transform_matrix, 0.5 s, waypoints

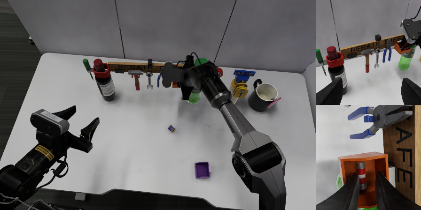R 491 -30 190, 46 25 -85, 88 -2 47, 17. L 244 217 342, 88 -33 -34, -35 -94 0, 68. Camera -4 -7 938, 46 5 -89, 12 -99 0
right matrix: -0.099 0.884 0.456 0.491 0.969 -0.019 0.247 -0.030 0.227 0.466 -0.855 0.190; gripper: 0.017
left matrix: 0.315 -0.351 0.882 0.244 -0.116 -0.936 -0.332 0.217 0.942 0.002 -0.336 0.342; gripper: 0.068

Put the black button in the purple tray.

right matrix: -0.091 0.885 0.457 0.485 0.968 -0.029 0.248 -0.032 0.233 0.465 -0.854 0.206; gripper: 0.016
left matrix: 0.315 -0.351 0.882 0.244 -0.115 -0.936 -0.332 0.217 0.942 0.003 -0.335 0.343
